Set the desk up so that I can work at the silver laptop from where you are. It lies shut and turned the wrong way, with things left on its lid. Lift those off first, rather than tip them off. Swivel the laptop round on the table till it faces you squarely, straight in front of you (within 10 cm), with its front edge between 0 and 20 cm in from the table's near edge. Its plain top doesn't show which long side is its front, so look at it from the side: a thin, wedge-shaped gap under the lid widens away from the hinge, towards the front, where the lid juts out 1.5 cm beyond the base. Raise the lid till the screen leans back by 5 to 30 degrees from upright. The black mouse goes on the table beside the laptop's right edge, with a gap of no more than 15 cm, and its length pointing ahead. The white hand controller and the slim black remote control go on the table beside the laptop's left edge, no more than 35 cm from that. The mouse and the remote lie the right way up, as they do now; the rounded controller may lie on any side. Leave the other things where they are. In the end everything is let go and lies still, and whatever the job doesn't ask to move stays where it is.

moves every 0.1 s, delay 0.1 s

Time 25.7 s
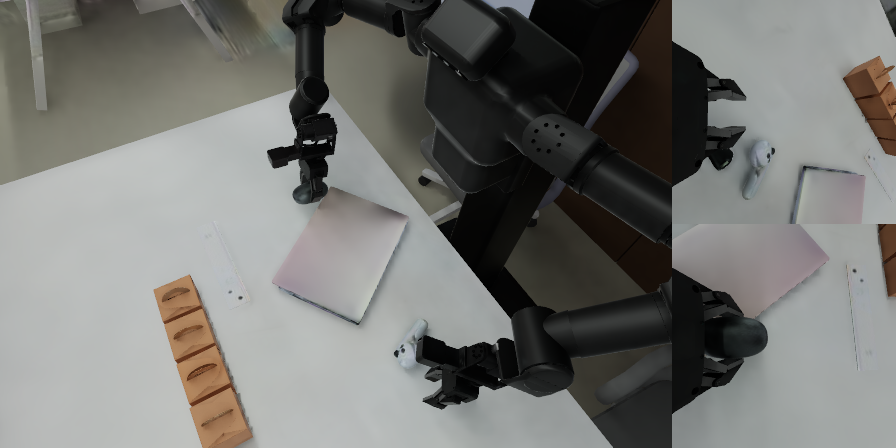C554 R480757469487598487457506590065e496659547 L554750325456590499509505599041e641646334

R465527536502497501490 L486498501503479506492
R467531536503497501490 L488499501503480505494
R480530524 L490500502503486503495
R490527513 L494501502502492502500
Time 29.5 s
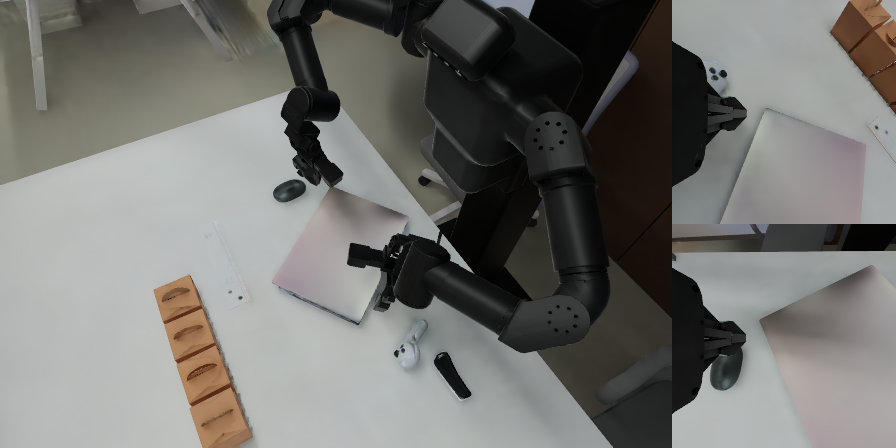C554 R489757478509598519423518439000e484648528 L532757376473595482509521597000e600680334

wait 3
R501507501 L500506500498500498500
R501513501 L500512500497500495500
R501526500 L500525502496501490500
R502536499 L499534501494500487500
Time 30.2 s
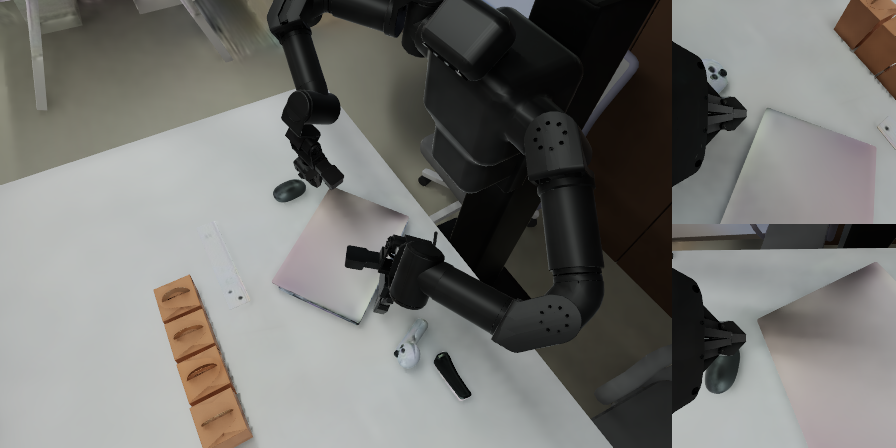C554 R490762478509598519423519439000e484651526 L531762376480595478510524596000e596683336

R506532497 L496530503496500491500
R508523496 L492522505498500496500
R510510495 L489511504499501499500
R512503496 L489504505499502500500
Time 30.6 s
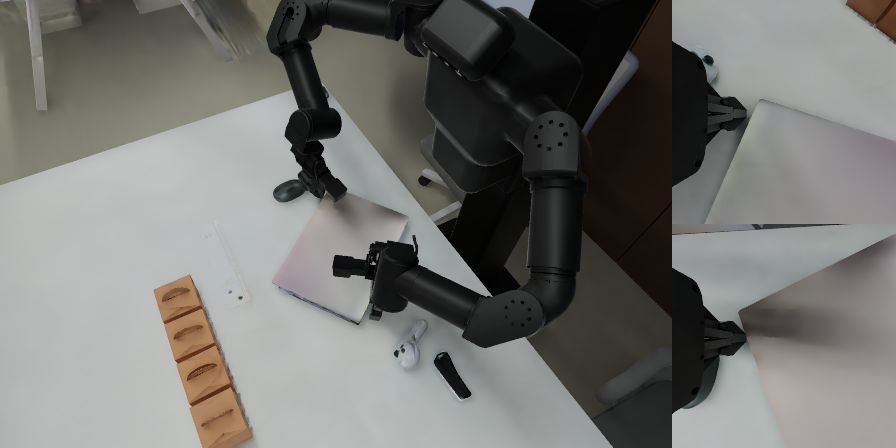C554 R493772478509598519423519439000e483657522 L529771377488596474512527595000e588688340

R515499497501502499500 L486499501497504502500
R517498500502504497500 L485498499495506503500
R522498501502503495500 L483498499495506504500
R524499501502503495500 L480496500495506505500
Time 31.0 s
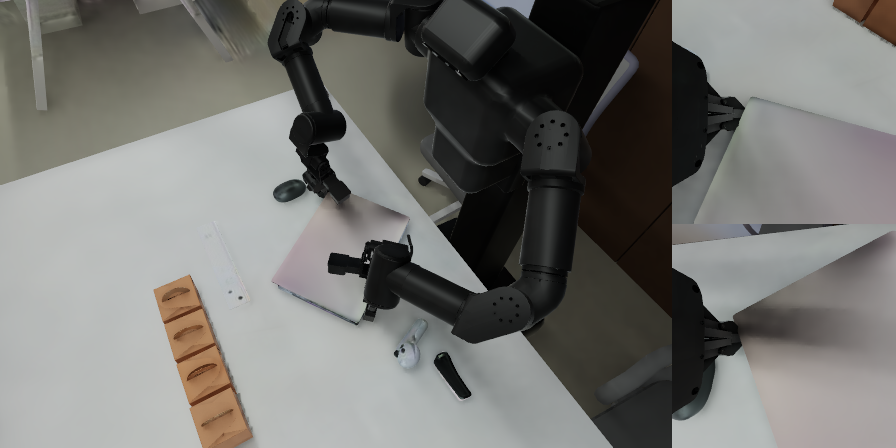C554 R497771479511597522420522443000e484660521 L524772376484594469518533593000e584688342

R525499500502503495500e503512501 L479496501495507505500
R526498499502503494500e503513501 L479496502495508506500e487495502
R529498499502503493500 L478496502496508506500e488495502
R529499499502504493500 L478496503496508507500
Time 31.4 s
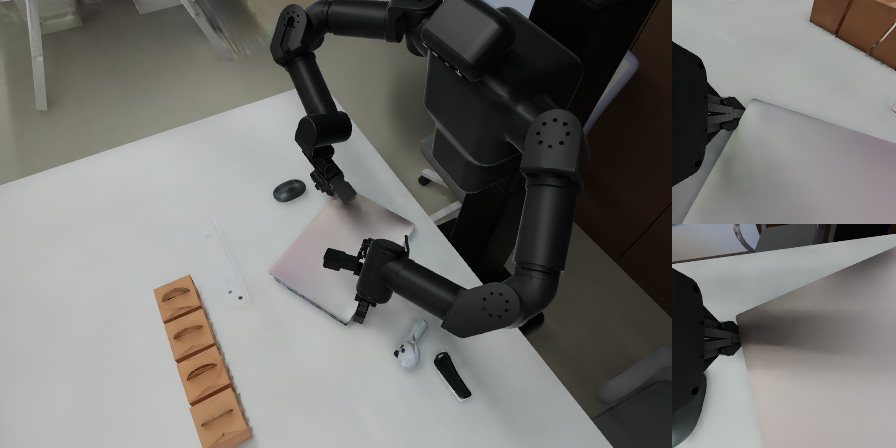C554 R505771480517595526419529449000e484664521 L518771375475590464525541588000e580688343

R529499498502504493500 L477496504495509507500
R529499497501504493500 L478497505495510507500
R529499496501505493500 L477497506495510508500
R530499495501505492500 L477497506496510508500
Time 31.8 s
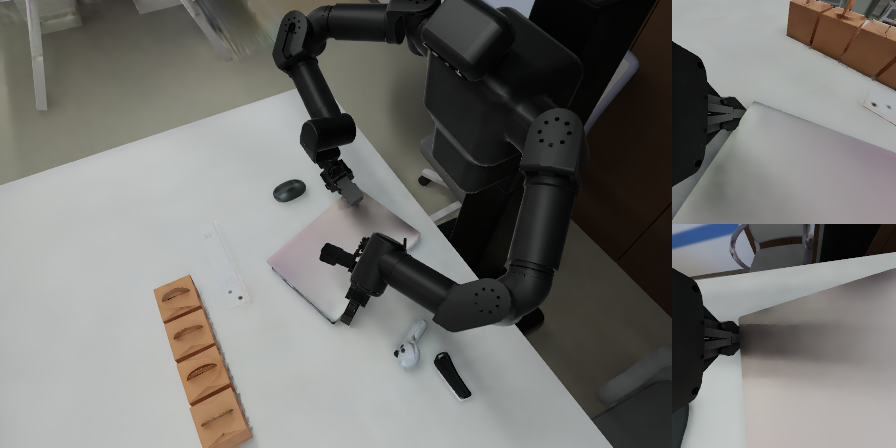C554 R515771481527592528418537457000e486668521 L510771374462584461531552580000e577687344

R529499493501505492500 L477497509497510508500
R528499492500505493500 L477496509497510509500
R527499491499506493500 L477497511497510509500
R528499490499506492500 L477497512497510509500
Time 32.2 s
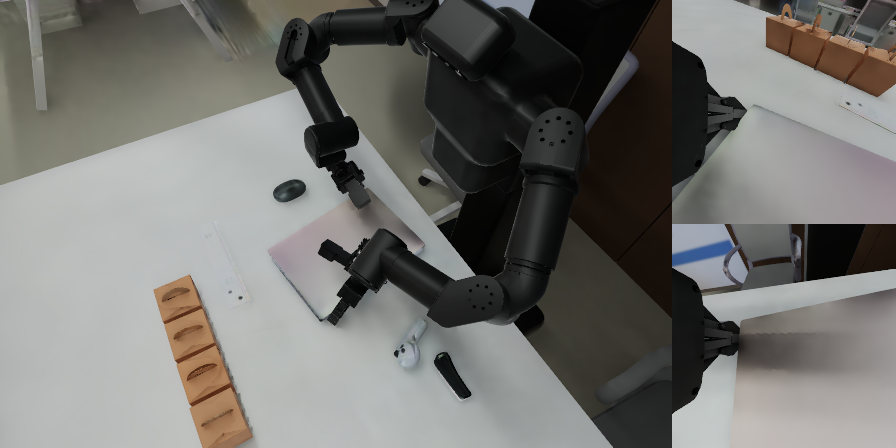C554 R524771481536589528418544463000e487673521 L502771374450577461534559573000e576687345

R526499489499506493500e502507495 L478498513498511508500
R525499487499506493500e501506494 L479498513499511507500
R523499485497506495500 L479498514500511504500
R524500484496506496500 L479498515501512502500
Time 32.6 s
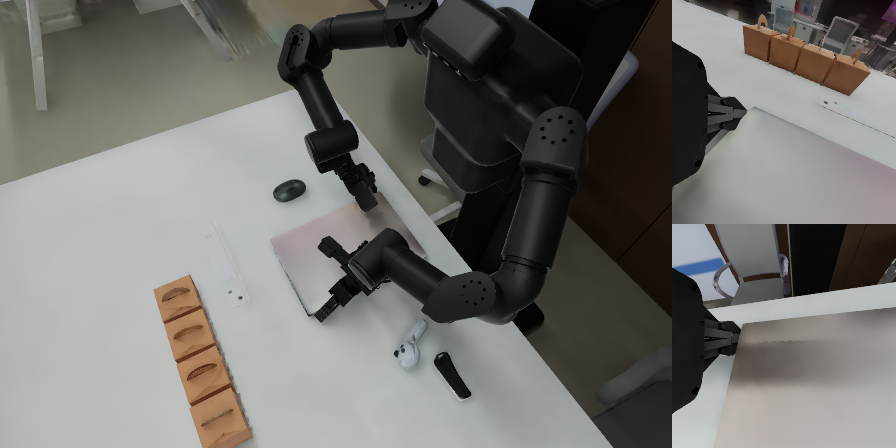C554 R535771478547585524420552471000e489677521 L493771376437570467539566564000e573686345

R524499482496506496500 L479497517502512502500e492495502
R523498482495507496500 L480497518502512501500e492496502
R522498480495507497500e503506499 L482498519502512500500
R522498480495507497500e502505498 L481498521502513500500
